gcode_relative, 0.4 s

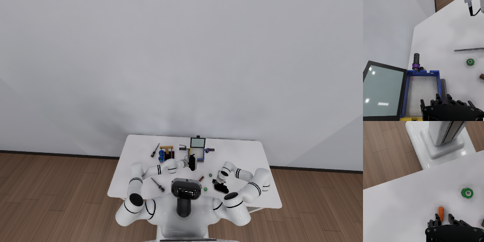R 219 -280 46, -3 1 -100, 39 92 0, 24. L 390 -106 157, 46 -54 -71, -82 5 -57, 17. Camera -102 11 1281, 63 -1 -78, -1 -100 0

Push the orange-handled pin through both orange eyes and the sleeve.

T1 G91 G1 X-0.1 Y0.1 Z-15.8 A0.0 B0.0 C0.0 S25.0
T2 G91 G1 X0.0 Y0.0 Z0.0 A0.0 B0.0 C0.0 S17.8
